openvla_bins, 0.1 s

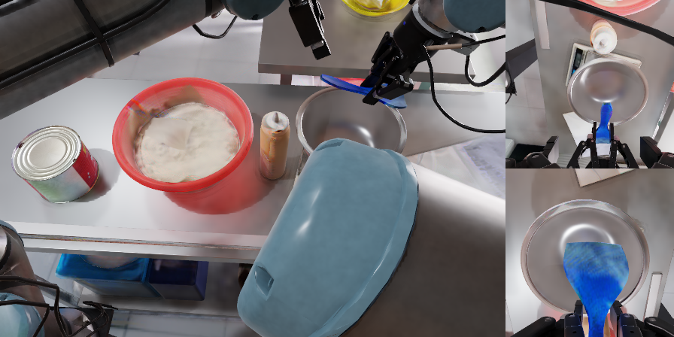R 223 -147 679, -33 48 81, -5 85 -53, 33. L 108 -206 562, 47 51 72, 2 -82 57, 87. Camera 781, -1 -53 -85

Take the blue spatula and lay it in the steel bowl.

127 139 149 127 129 128 1 128 128 128 128 128 128 255
